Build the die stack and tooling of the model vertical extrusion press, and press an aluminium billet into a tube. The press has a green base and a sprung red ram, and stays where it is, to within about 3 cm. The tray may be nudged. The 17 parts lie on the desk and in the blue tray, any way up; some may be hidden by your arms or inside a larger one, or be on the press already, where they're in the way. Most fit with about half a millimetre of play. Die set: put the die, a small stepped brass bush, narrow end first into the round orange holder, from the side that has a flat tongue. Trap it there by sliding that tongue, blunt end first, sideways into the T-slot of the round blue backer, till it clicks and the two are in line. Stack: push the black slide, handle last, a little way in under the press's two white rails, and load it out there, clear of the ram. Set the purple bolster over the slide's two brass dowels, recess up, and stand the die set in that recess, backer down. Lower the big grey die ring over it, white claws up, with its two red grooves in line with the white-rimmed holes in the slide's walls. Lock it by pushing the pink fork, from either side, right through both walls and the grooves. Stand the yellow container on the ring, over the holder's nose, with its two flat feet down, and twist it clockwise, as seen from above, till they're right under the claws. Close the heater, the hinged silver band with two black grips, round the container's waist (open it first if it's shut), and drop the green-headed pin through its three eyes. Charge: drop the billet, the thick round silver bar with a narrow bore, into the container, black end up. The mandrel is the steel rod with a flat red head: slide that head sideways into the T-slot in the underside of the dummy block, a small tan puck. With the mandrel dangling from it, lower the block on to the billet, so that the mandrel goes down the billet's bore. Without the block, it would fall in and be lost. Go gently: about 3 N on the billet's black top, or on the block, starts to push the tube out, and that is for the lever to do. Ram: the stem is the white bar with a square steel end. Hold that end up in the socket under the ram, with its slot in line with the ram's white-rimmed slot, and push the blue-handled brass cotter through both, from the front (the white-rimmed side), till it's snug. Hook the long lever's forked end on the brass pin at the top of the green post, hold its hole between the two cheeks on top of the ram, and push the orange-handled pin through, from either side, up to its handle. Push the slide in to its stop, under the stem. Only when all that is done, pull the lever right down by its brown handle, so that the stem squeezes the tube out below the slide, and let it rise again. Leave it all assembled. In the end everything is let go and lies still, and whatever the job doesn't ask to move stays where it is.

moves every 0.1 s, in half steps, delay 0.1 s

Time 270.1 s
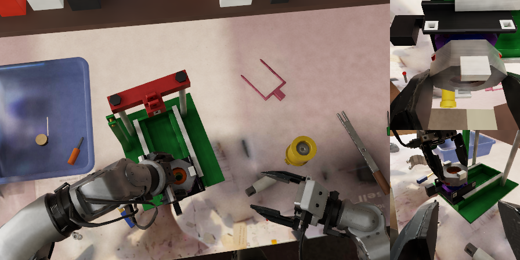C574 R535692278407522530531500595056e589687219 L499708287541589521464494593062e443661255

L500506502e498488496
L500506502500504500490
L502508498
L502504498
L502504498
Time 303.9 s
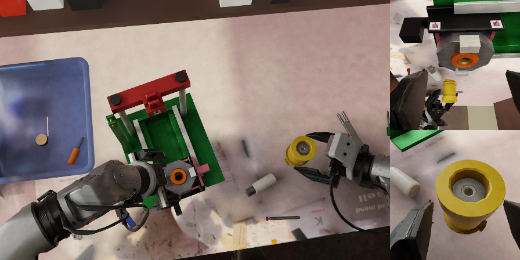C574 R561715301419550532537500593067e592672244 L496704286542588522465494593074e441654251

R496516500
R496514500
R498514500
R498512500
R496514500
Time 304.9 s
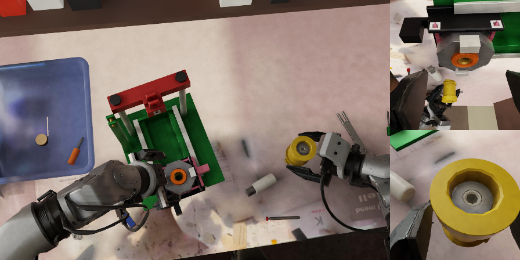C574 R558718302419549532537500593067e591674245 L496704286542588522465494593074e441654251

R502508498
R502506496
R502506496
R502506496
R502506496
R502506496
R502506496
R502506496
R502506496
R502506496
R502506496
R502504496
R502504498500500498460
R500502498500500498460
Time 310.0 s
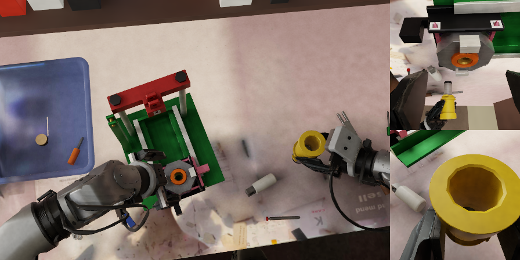C574 R560705301421552533539501592042e594664242 L496704286542588522465494593074e441654251

R495478508
R495486508
R495486508
R495486508
R497486508
R497486508
R497486508
R497486508
R497486508
R497486508
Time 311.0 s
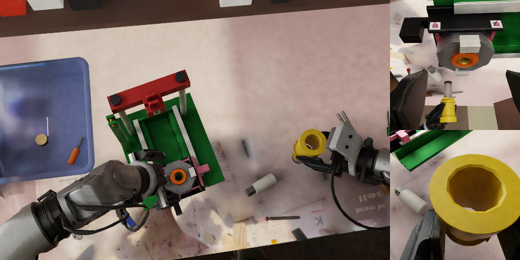C574 R559704301421551533539501592042e594663242 L496704286542588522465494593074e441654251

R498490506
R498494504
R498496502
R498496502
R498496502
R500498502
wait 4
R498484502 L496484498
R496470502 L490468495
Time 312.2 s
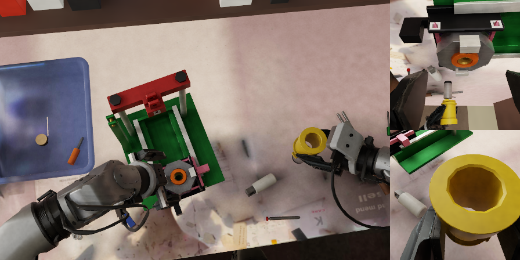C574 R559702302420550534539500592042e594662242 L496704286542588522465493594074e441653250

R480470500498498502490 L487458491495496492486
R462482497496494506490 L485458487487492481486
R438498495491490507490 L485466483480488468492
R424508494489488509490 L489472483477484458500
R403512488487482509490 L493482481472480450500
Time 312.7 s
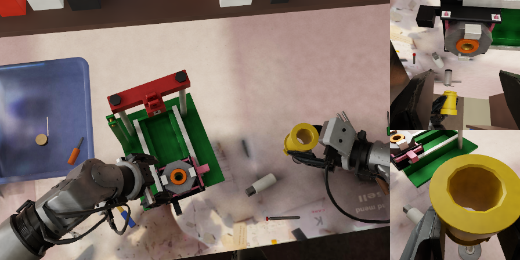C574 R549697302416546528533503594042e593662245 L492696283553583517458508591061e438652243

R391516483485478507490 L495484482470478443500
R376510474488472503490 L493482483466476443500
R370506468490470499490 L491484483464472445500
R371500460496468494490 L489484483460470449500
R373494454501466492490e451534560 L487484483458466450500
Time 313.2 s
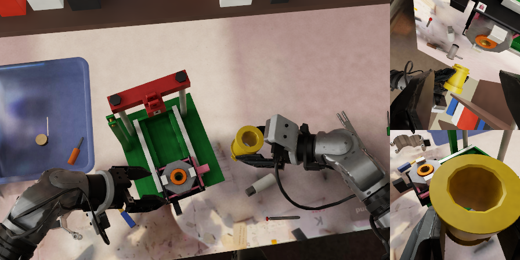C574 R522696298410543508513510599042e587669255 L491694278578561512452547574061e434655234

R388492451505468488490e449528556 L487484485456464452500
R399486454511472489490 L485486485452464454500
R423484464515478489490 L483486485449464458500
R433490463513480489490 L481486484447464460500
R454508472509486491490 L481488484445464461500
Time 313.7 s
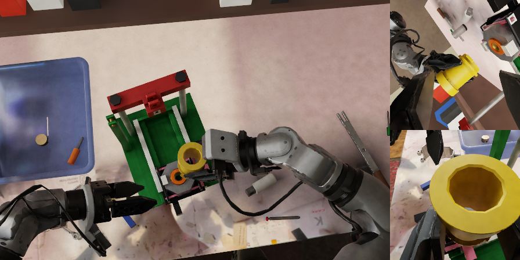C574 R501692289412547492493503600042e577672265 L488690275590540518456581540061e433655227

R468520477509488493490 L481490486443464463500
R483532489506494496490 L481490486441464465500
R491534493504496498490 L481490486440464467500
R494522498 L481490486438466467500
R496510498 L479490486438468467500
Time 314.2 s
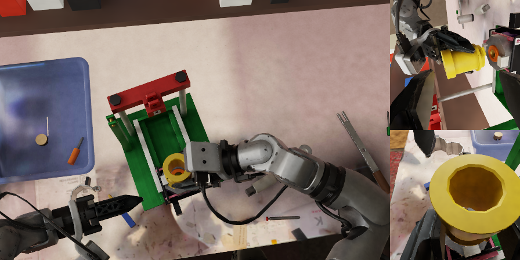C574 R497697287414550490489501599042e574674268 L484688273591529529472596493061e433654222

R494502498 L479490488436470467500
R494502496 L479490488436470467500
R494502496 L479488490437472465500
R494502496 L477486490437472465500
R494502496 L476486494439474465500
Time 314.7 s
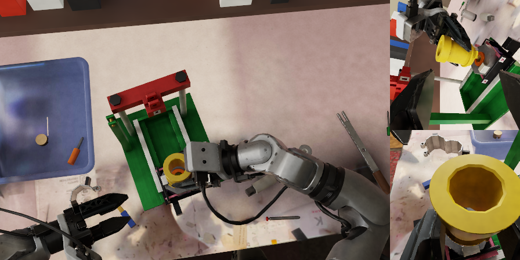C574 R497697287414550490489501599042e574674267 L479687270590525535497584446061e434652219

R494502496 L474486494439474465500
R496502498 L474490496439474465500e508478503
L474494498441474463500e508476505
L480492502447478462500
L481490509451478462500
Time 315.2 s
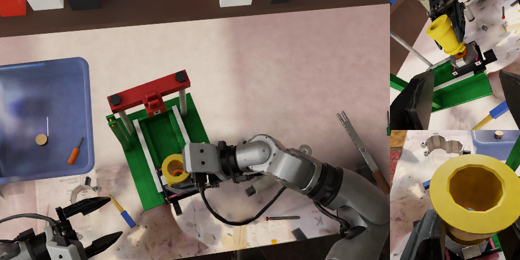C574 R496697287414550490488500599042e574675268 L474688268589522539525547416061e435649219

L478504504449476466500
L478512502448476470500
L480514498456480474500
L482516499462482477500
L484514497471486484500
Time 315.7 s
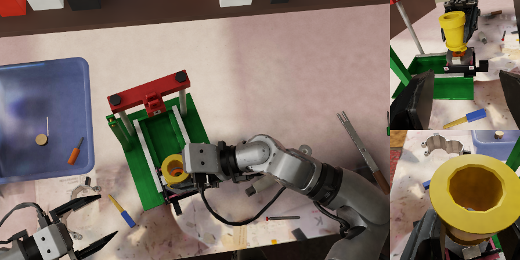C574 R496697287414550490488500599042e574675268 L471688269588517544543512410061e436648219

L488514497477490488500
L492510495485492493500
L494508496490494497500
L496506496492496499500
L494506496494496500500
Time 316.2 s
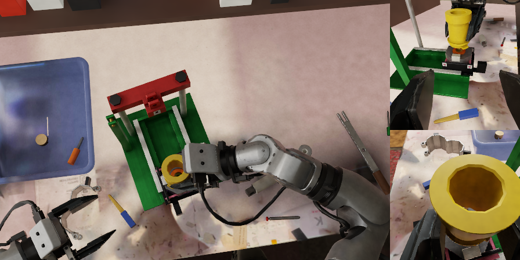C574 R496697287414550490488500599042e574675268 L470689269587516546547503412061e436648219

L494506496494496500500
L494504496
L496506496
L496506496
L496506496
L496506494
L496506494
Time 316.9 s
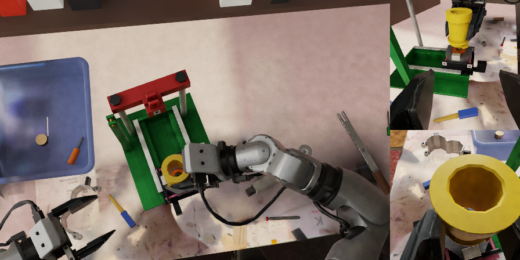C574 R496697287414550490488500599042e574675268 L470690269587516547547501412061e436648219

L496504496
L498502498
L498502498
L498502498
L496502498
L496502498
L496502498
L496502498
L496502498
L498502498
